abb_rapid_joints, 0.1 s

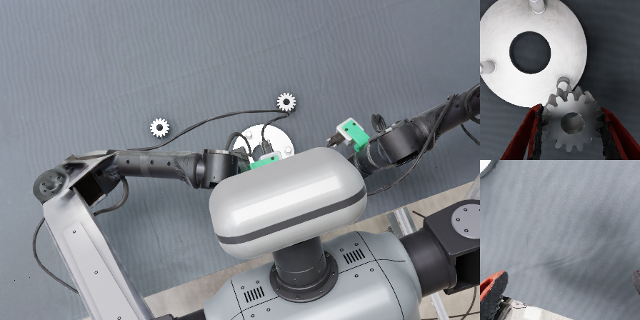R joints 7 121 -22 -40 -88 84, 189 -220 76, 6 15 -99, 26 -96 -13, 90. L joints -16 163 -46 31 88 -23, 243 3 81, -1 -27 -96, -100 1 0, 42. Camera 95 76 1314, 15 -6 -99, -34 -94 0
T_ROB_R: MoveAbsJ [7.3,121.0,-21.8,-39.9,-87.8,83.8], vmax, fine, tool0;
T_ROB_R: g_MoveTo 89.9;
T_ROB_L: MoveAbsJ [-16.0,163.1,-45.6,30.8,87.8,-23.4], vmax, fine, tool0;
T_ROB_L: g_MoveTo 42.2;

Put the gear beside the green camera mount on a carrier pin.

T_ROB_L: MoveAbsJ [-15.9,163.6,-46.4,30.7,87.7,-23.3], vmax, fine, tool0;
T_ROB_L: g_MoveTo 0.0;
